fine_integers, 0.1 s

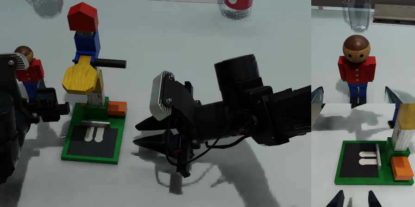R 374 22 44, 2 91 -40, 100 -2 0, 26. L 425 227 92, 96 13 -26, 13 -99 1, 63. Camera -31 -29 623, 63 5 -77, 7 -100 0
37422,2172,4375,-15289,-14946,-9950,2609,42472,22725,9175,-24274,-1727,-18674,6340

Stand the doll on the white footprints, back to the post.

37409,2176,4354,-15276,-14956,-9953,2724,43267,22712,9010,-24253,-1622,-18723,6454
